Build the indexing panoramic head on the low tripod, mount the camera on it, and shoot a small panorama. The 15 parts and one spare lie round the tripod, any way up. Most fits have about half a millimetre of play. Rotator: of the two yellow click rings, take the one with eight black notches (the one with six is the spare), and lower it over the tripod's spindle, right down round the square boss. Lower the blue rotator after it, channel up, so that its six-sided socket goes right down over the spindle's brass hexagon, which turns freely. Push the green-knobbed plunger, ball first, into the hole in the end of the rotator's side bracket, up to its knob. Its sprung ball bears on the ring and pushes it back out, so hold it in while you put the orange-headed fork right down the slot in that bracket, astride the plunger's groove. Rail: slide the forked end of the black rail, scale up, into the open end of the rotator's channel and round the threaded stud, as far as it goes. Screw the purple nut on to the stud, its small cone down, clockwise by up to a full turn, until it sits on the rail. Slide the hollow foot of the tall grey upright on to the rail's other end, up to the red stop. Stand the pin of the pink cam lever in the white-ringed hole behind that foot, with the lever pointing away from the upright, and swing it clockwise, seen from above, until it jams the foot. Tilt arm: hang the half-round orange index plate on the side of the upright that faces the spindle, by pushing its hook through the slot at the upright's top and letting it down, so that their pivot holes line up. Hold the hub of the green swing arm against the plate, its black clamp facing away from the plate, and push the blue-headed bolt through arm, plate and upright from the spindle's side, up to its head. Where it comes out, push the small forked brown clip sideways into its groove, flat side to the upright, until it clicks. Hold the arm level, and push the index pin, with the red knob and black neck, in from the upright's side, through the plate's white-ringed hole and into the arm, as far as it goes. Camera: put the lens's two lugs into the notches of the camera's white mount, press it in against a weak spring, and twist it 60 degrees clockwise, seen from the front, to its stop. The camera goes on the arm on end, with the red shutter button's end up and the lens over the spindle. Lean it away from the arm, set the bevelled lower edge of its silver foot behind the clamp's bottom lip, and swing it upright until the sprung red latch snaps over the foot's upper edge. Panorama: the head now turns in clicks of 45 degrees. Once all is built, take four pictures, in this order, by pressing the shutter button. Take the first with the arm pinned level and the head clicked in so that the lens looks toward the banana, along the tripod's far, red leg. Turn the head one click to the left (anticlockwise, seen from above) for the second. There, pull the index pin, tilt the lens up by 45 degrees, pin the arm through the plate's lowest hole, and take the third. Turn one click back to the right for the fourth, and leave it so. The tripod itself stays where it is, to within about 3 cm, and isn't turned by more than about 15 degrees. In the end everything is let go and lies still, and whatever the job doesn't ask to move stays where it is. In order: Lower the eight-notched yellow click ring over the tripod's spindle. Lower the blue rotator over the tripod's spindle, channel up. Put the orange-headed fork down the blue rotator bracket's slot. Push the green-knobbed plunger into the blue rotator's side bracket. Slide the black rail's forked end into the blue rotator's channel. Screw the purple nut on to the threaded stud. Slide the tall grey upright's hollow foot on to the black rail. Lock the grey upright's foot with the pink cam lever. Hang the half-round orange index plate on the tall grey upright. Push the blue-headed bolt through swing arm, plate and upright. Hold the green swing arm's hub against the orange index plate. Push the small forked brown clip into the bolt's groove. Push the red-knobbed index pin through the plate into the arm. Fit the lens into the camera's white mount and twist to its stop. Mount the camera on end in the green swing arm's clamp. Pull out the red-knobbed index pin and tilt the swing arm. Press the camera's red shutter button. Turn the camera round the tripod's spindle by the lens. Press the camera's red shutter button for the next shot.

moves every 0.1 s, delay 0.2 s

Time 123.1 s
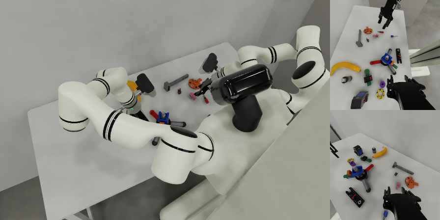C556 R539724428456585527548497588045e626643412 L483718377530595505545490411046e447616327

R505500506 L511505501506517502500
R502501502 L511505500506519502500
L510506500505519502500
L511506501505518501500
L511506500506518501500
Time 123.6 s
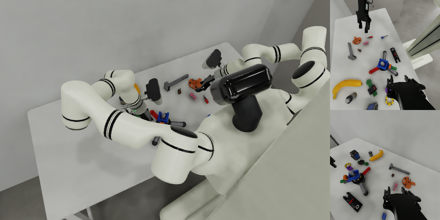C556 R541723432454584529553500585045e630642411 L487720377528596505514501401046e447617329

L511506500506518502500
L510506499505518502500
L510505500504517502500
L509505500504515501500
L508504500503512501500
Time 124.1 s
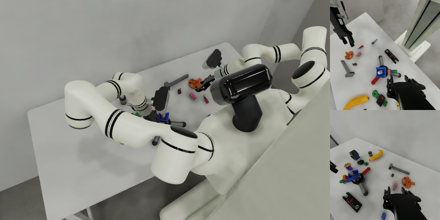C556 R541723432454584529553500584045e630642411 L491723377526596505481511402046e448619331

L507504500503511501500
L508504500504513501500
L508504500503512501500
L506502499501507501500
L503500500
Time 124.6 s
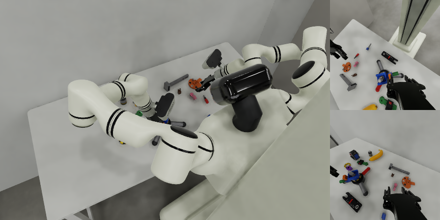C556 R542723432454584530554500584045e630642411 L494725377525597506459516410046e449621333

hold
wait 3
L505503500502508500500
L508505500504516501500
L509506500505518502500
L510506500505518502500
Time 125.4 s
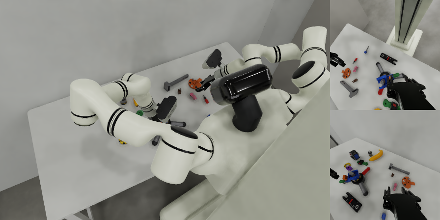C556 R542723432454584530554500584045e630642411 L496726377524597505448517417046e450622334

L510505500504518502500
L510505500504518502500
L510506500504519502500
L510506500504519502500
L510505501504518502500
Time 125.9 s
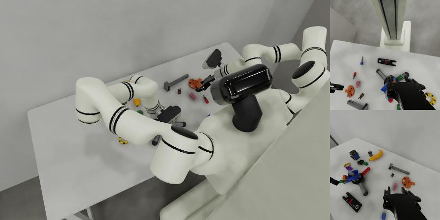C556 R542723432454584530554500584045e630642411 L500729377522597505422521441046e452624337

L510505500504518502500
L510505500504518502500e504510504
L510506500504519502500e504511504
L510507499503519502500
L510506499503518502500
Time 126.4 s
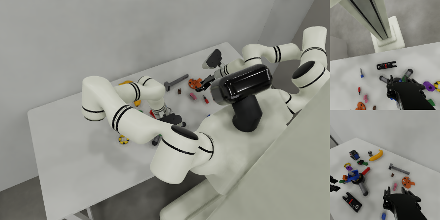C556 R542723432454584530554500584045e630642411 L504732377519598506406520473046e454626341

L510505501504518502500
L510505500504518502500
L510505500503519502500
L510505500503519502500e506511504
L510506501503518502500e506512503
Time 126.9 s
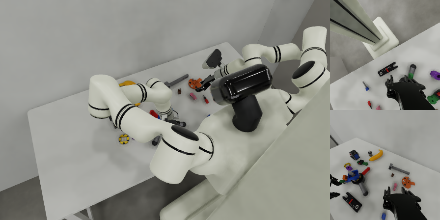C556 R542723432454584530554500584045e630642411 L508735377517598505402516508046e457629344

L510507499503518502500
L509506500503518502500
L510505501503518502500
L510505501503518502500
L509506501503519502500e507511503
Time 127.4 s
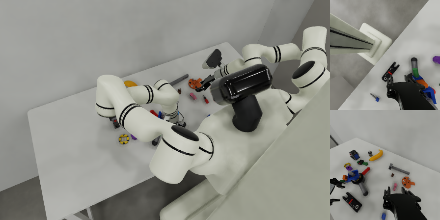C556 R542723432454584530554500584045e630642411 L513738377515599505410511542046e461633347

L509506501503519502500e507512502
L510506499502517502500
L509506499502518502500
L509506501502519502500
L509508501502517502500
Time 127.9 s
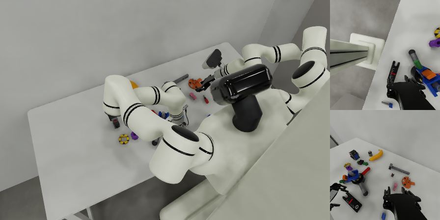C556 R542723432454584530554500584045e630642411 L517741377512599506430505571046e465636350

L509510501502515502500e508515501
L506507501501509501500e504517496
L504508498
L502508499
L501508500500501500500
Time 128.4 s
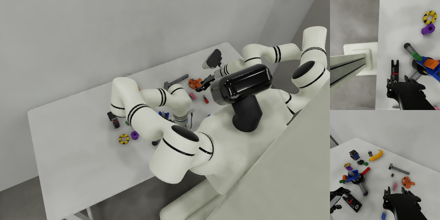C556 R542723432454584530554500584045e630642411 L520744377510599506450500586046e469640351

L501508500
L501508500e500514493
L502507500e500516492
L502506498
L501503499
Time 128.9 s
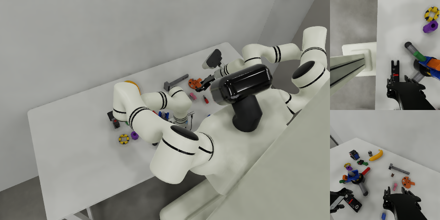C556 R542723432454584530554500584045e630642411 L521748378510599506451500587046e470644350

hold
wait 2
L501503501
L502506501501501500500
L502505500
L501505499
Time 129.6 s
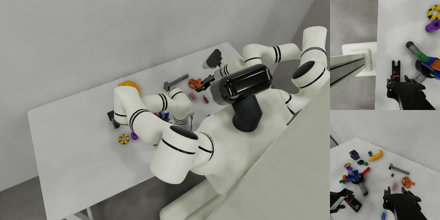C556 R542723432454584530554500584046e630642411 L521750378510599506450500587046e470647349

L501506500e501511494
L501505499e501511493
L502506498
L501507500
L502504500
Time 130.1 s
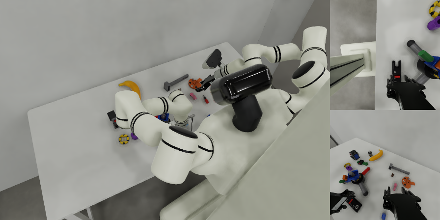C556 R542723432454584530554500584046e630642411 L521753378510599506451500587046e471650347

L502505499
L501507500
L501505499e501508494
L501503499e500508494
L501504499
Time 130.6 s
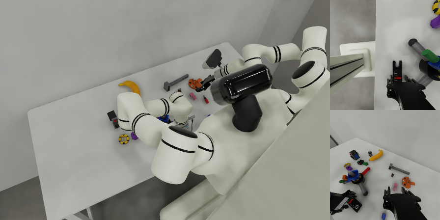C556 R542723432454584530554500584046e630642411 L522755378510599506451500587046e473652347

L501504500
L501504500
L501504500
L500503499
L501502499
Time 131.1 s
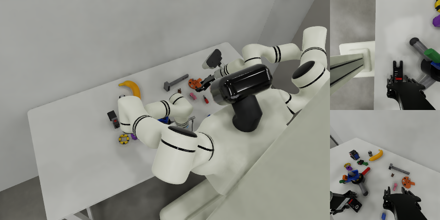C556 R542723432454584530554500584046e630642411 L522757378510599506451500587046e473655346

L500500500
hold
L500499500
L500498500
hold
L500499500500500500460
L500499500500500500460
L500499500500500500465
L500499500500500500465
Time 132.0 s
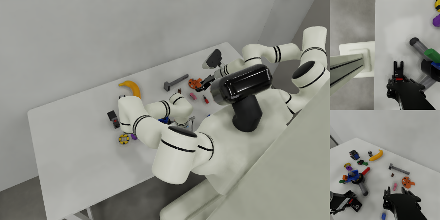C556 R542723432454584530554500584046e631642411 L522757378510599506451500587036e473655346

L500500500500500500465
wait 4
R497501502500498503500 L500491500
R495503504501496505500 L500482501
R496506506501495507500 L496473507500496500490
R494507507502494509500 L493468511500493501490
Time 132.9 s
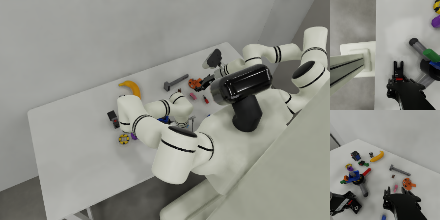C556 R540723433451582529551501586046e632642410 L522755378510599506451500587036e473653346

R496507508501496508500 L492472512500495501490
R496507507501495508500 L493473513500494501490
R493506508502494509500 L492470515500492501490
R493507509503495509500 L492468516500493501490e496474511
R492505508503495510500 L490469516500492501490e497472510
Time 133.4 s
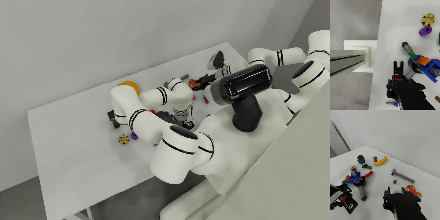C556 R536726436436572525541504591046e636643407 L520740384510599506441500581036e470645349

R492506506503495510500 L490468518501491501490
R490504509504495510500 L490468517500491501490
R488503508504494511500 L489471519500490501490
R488503509504494511500 L489473522500489501490
R488503508504494510500 L489475521500489501490
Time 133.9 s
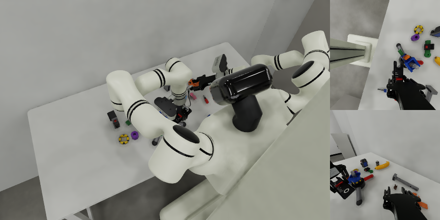C556 R533730441422558523531505595046e633645408 L517723392508599507429501570036e469634354

R486504507505494511500 L488482526500486501490
R485505507506493513500e478537490 L486489530500483501490e512485510
R490504501503496508500e487529489 L492495518500490501490e508490507
R495508495502497504500 L493505518501492501490
R495504500502498506500 L490516524501487501490
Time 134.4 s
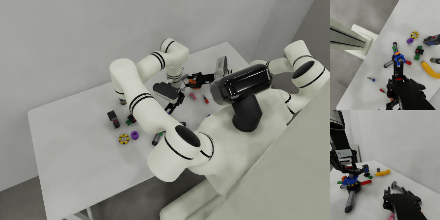C556 R528731447410540519521501598046e624655408 L511714404505600509414500551036e473627358

R495504501501498504500 L492515520500489500490
R494502497 L495519516500491500490
R496499498 L494523517500490500490
R498499499e503505495 L495522516500491500490
Re503505495 L496517511500493500490
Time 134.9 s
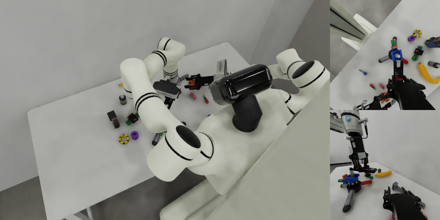C556 R527733447408534517518500598046e619662405 L506721415502599510405499533036e479630360

R501505497 L498514509500495500490
R500501500 L497512508500496501490
R499497502 L499510506500496500490
R499498501 L500509504500497500490
L499507504501497500490
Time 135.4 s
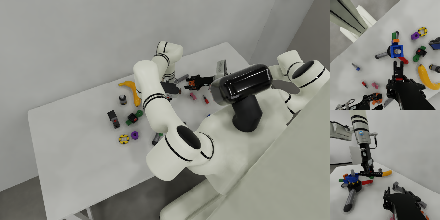C556 R527733446408534517518500598046e619663404 L503729420500599511402498521036e487635363

L500505503
L497504499
L497504495500499500490
L496504494500498500490
L495503497e496497500
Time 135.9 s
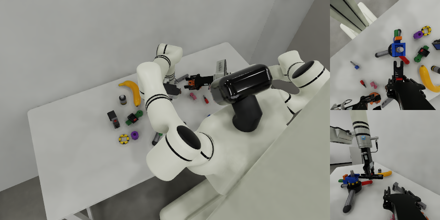C556 R526733446408534517518500598046e619663404 L503732421501599512402499517036e488636363

L496501499e500496501
L500498502
hold
hold
hold
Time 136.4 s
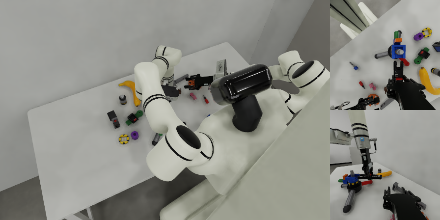C556 R526733446408534517518500598046e619663404 L502733420500599511401499516036e486636362

hold
L499502500499500501490
L499503500498499501490
L502502497
L502501495
L499501494
L496500495
L497500497
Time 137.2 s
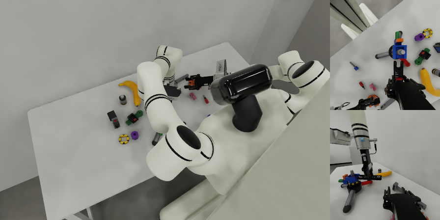C556 R526733446408534517518500598046e619663404 L503733419500600510401499515036e488636363

L497500499
L498501499
hold
L498501498
L499500498
L499500498
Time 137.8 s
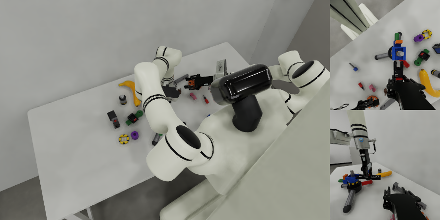C556 R526733446408534517518500598046e619663404 L502733418500600510401498515036e486636362

L499500498
L498500498
L498500498
L499500497
L499500498
